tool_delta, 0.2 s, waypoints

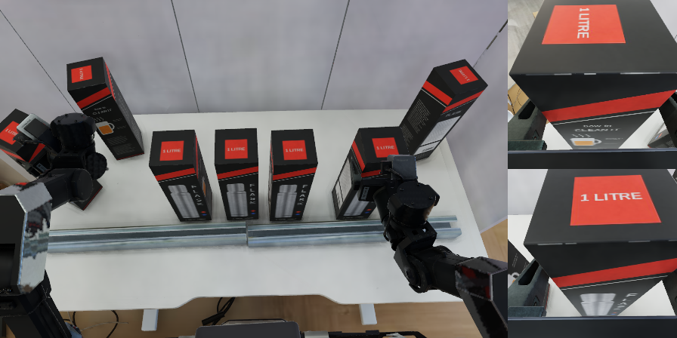R 252 636 366, -3 26 96, 100 -1 3, 96. L -491 638 422, -86 26 44, 45 0 89, 96. Camera 891, -1 87 49, 100 1 0

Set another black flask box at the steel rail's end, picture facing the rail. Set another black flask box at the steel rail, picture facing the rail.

R495501462500499500501 L497500462499500501501
